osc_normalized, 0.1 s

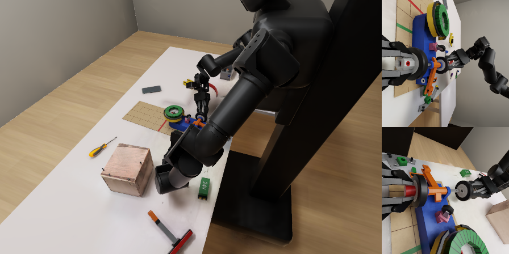R 246 -72 78, -28 74 -61, 86 -10 -50, 23. L 269 137 77, -9 -96 -28, -100 9 0, 24. Camera 57 743 851, 21 -65 -73, -95 -31 0

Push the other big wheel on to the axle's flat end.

[0.000, 0.000, 0.000, 0.000, 0.000, 0.000, 1.00, -0.001, -0.018, 0.001, -0.016, -0.004, -0.014, 1.00]
